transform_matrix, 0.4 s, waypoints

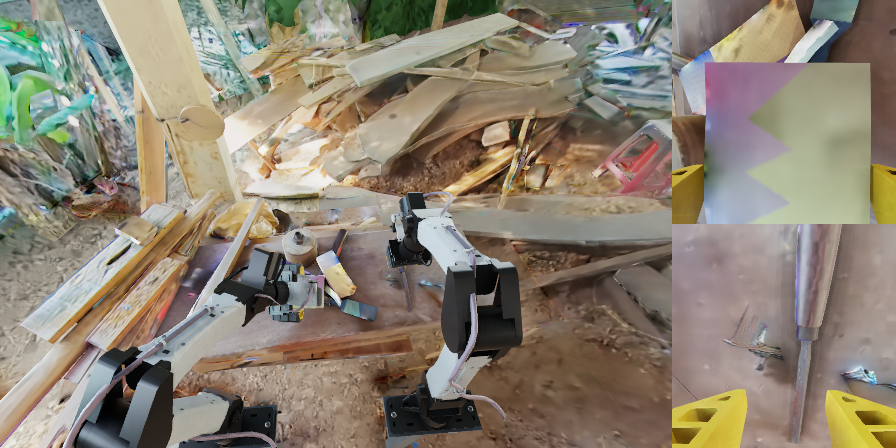R 353 -223 98, 24 1 -97, 6 -100 0, 41. L 279 64 98, 42 -46 -78, -87 5 -50, 85. Camera -117 -11 826, 65 -4 -76, -7 -100 -1
right matrix: 0.969 0.058 0.238 0.353 0.056 -0.998 0.015 -0.223 0.239 -0.001 -0.971 0.098; gripper: 0.041
left matrix: -0.270 -0.866 0.420 0.279 -0.887 0.054 -0.459 0.064 0.375 -0.497 -0.783 0.098; gripper: 0.085

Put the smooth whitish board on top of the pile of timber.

left matrix: 0.287 -0.771 0.569 0.296 -0.834 -0.493 -0.248 0.176 0.472 -0.403 -0.784 0.159; gripper: 0.044
